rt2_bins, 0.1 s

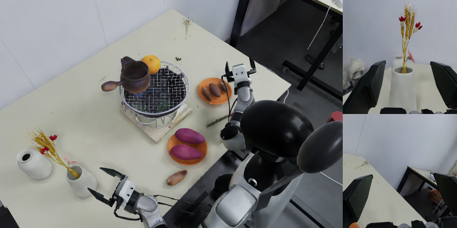R 336 -361 176, 74 -64 19, -65 -63 42, 82. L 331 330 180, 88 37 31, 38 -92 0, 62. Camera 14 347 908, 38 -39 -84, -70 -71 1

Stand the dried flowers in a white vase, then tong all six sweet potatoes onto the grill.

0 126 129 127 141 130 121 0 128 128 128 128 128 128 61
